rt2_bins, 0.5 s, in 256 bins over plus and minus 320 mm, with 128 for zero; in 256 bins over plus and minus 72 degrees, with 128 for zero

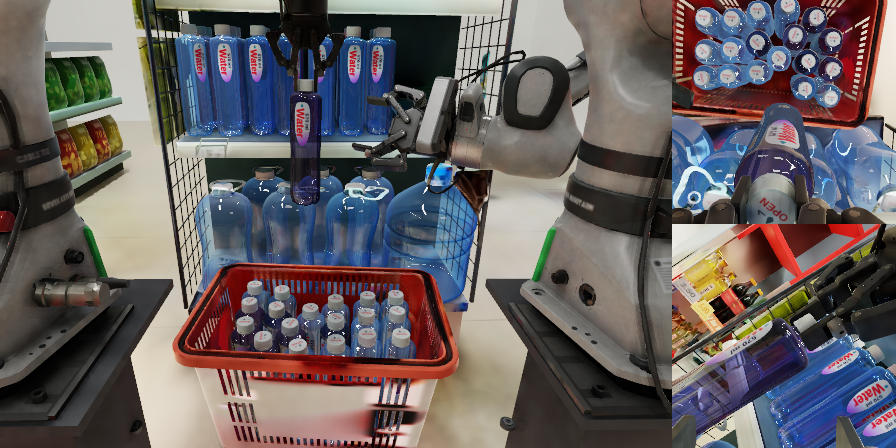R 357 -67 605, 45 89 7, 47 -30 83, 89. L 380 32 668, 2 2 -100, -3 100 2, 32. Camera -424 -1 735, 92 -3 -39, -3 -100 1

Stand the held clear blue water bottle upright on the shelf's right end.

0 122 138 129 168 185 146 0 129 128 130 128 128 128 255
